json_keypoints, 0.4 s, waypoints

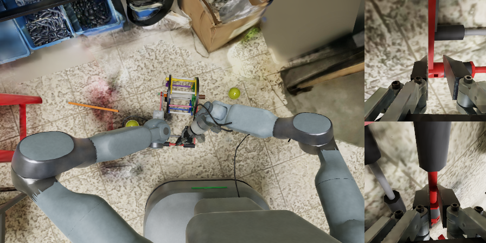R 224 138 65, -49 53 -69, -80 6 60, 10. L 260 224 90, -10 -1 -99, -7 -100 2, 19. Camera 293 200 1105, 5 -9 -100, -1 -100 9
{"right": {"points": [282.7, 73.9, 148.5, 236.3, 136.8, 56.3, 212.6, 138.6, 74.2]}, "left": {"points": [272.1, 226.1, 209.0, 258.8, 205.3, 90.0, 261.4, 243.7, 89.2]}}

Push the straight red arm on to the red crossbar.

{"right": {"points": [279.3, 73.1, 132.5, 236.6, 135.6, 38.9, 219.7, 136.7, 49.5]}, "left": {"points": [274.7, 227.7, 235.1, 261.2, 207.2, 116.0, 263.8, 245.6, 115.4]}}
